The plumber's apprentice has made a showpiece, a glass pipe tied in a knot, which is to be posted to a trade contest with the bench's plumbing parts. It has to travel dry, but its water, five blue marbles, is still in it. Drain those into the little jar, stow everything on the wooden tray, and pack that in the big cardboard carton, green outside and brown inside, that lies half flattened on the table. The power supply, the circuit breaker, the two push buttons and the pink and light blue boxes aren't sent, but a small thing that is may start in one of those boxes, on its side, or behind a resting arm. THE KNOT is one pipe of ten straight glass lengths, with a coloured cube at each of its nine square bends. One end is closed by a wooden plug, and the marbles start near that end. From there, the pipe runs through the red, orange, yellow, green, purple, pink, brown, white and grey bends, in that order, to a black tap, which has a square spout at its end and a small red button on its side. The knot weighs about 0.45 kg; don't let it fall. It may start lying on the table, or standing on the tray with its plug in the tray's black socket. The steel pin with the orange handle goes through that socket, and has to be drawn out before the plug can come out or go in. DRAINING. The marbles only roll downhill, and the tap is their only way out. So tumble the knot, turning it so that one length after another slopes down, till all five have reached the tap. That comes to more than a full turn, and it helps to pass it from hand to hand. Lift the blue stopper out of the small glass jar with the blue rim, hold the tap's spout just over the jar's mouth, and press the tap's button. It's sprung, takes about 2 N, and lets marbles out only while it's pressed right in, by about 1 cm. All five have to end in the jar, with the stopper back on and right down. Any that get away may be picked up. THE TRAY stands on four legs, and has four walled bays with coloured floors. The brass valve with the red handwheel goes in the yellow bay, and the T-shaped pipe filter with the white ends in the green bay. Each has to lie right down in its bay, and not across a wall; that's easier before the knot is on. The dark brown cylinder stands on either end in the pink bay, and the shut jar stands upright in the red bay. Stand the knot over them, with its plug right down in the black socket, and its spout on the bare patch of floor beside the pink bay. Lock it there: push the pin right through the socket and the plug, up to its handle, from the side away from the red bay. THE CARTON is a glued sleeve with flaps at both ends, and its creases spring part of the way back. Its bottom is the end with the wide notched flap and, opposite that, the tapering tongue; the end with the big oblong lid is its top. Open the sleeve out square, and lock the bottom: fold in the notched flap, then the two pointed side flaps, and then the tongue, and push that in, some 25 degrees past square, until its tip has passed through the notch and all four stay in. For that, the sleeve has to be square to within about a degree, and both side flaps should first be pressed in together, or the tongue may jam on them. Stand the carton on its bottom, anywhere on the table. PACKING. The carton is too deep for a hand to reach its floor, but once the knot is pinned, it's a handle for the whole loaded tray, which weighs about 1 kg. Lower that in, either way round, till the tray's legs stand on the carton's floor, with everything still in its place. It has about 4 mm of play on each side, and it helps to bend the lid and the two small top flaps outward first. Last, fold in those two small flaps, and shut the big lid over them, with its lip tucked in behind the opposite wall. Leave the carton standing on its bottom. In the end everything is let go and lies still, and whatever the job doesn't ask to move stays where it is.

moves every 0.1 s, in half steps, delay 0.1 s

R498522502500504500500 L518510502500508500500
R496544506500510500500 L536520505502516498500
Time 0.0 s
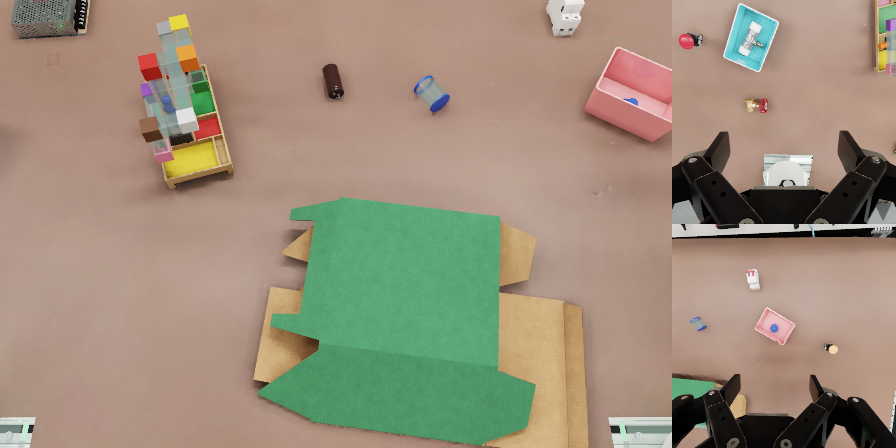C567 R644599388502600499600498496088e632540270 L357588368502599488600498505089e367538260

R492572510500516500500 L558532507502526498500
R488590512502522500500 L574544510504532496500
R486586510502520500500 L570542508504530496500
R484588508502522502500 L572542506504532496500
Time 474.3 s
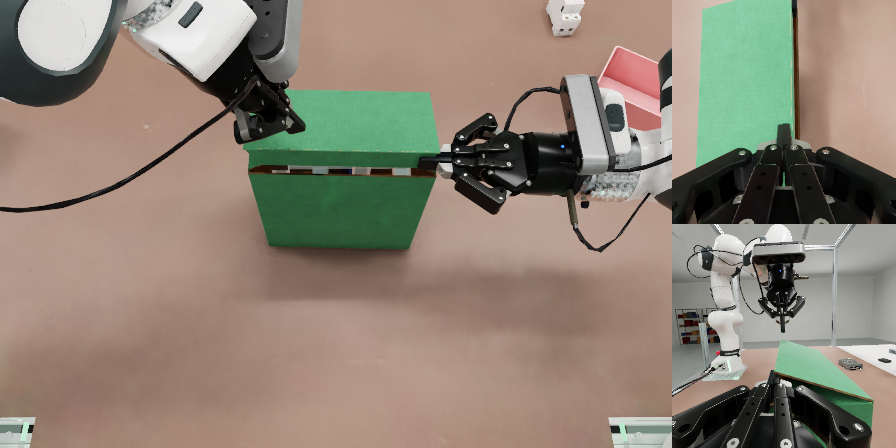C567 R527640331400499503503503600003e619540267 L492630333545589500497501400000e382538251

R498520498512500498496 L534546513
R498518498510500498496 L530540513
R498514500506500498496 L526536513
R498510500 L522532512
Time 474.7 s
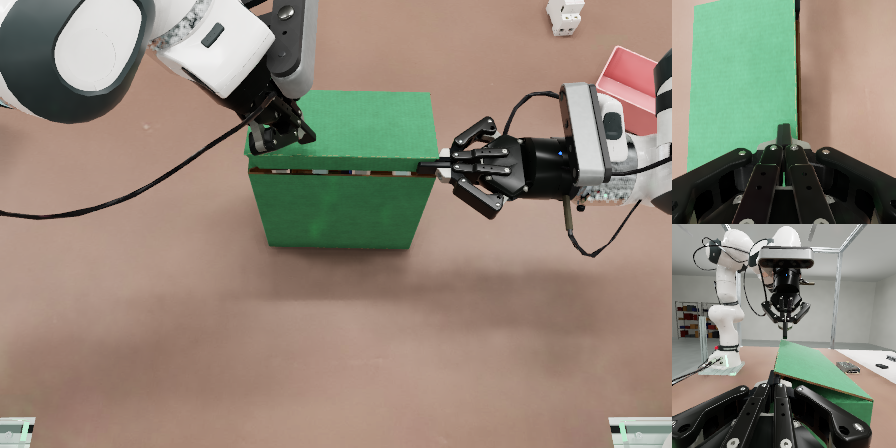C567 R527642331400499503503498600003e617541268 L495635334545589499497501400000e384538255

R498508500 L520532510
R498508500 L518528510
R498508500 L518530510
R500508500 L516532510
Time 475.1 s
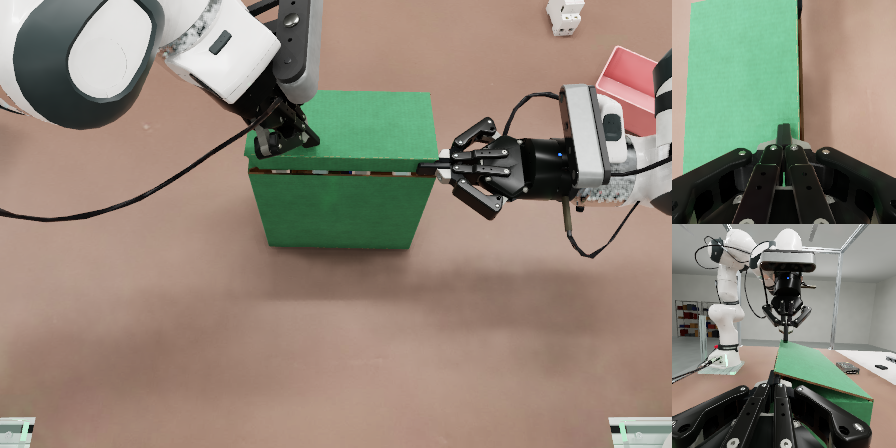C567 R527642331400499503503497600003e617541268 L495637334545589499497500400000e384539257

R500508500 L514528508
R500508500 L512524508
R500506500 L512522508
R498506500 L512520506
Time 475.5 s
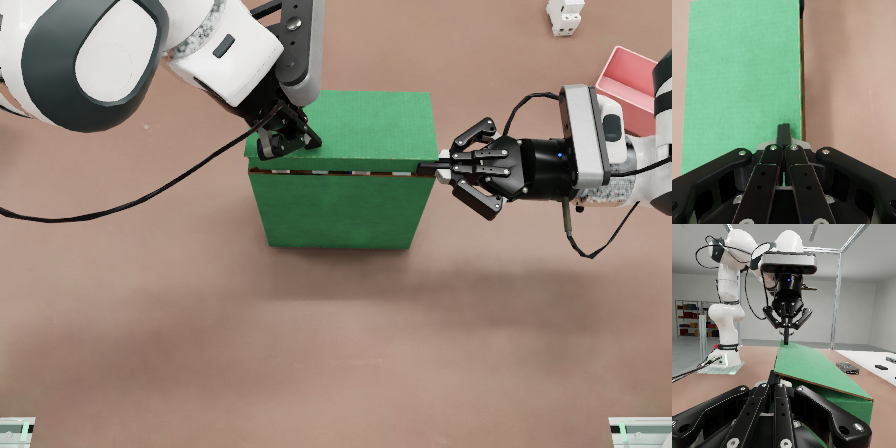C567 R527642331400499503503497600003e617541268 L496638334546589499497500400000e385539258

R500506500 L512520506
R498506500 L510520506
L506518504
L502516500
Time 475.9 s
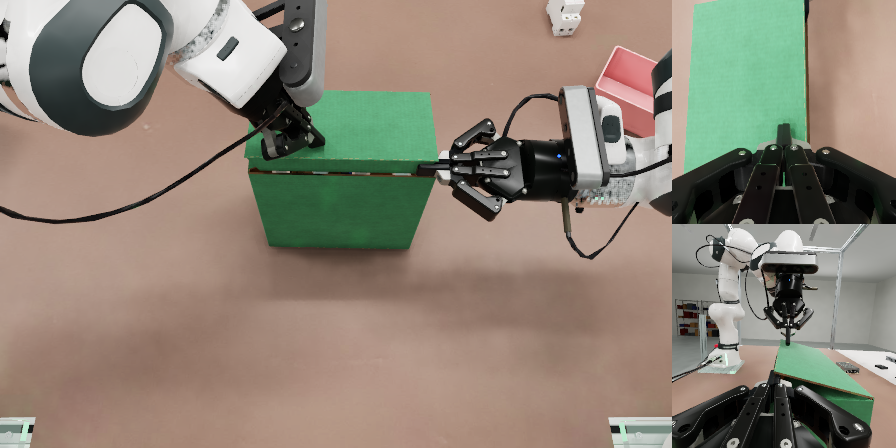C567 R527643331400499503503497600003e616541268 L497639335547588500498502400000e385539258

L502514498
L502514498
L502514498
L502514498
L502514498
L502514498
L502514498
L502514498
L502514498
L502508498
L500500498
R500502504500500498514
R500502506500500498507
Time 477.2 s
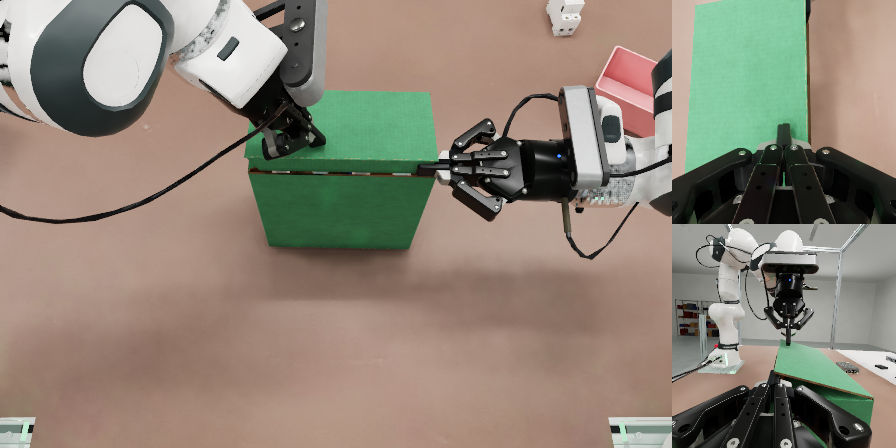C567 R527643331400499503503497600003e616541268 L497639335547588500498502400000e385539259

R500502506500500498507
R500502504
R508502502
R514502504
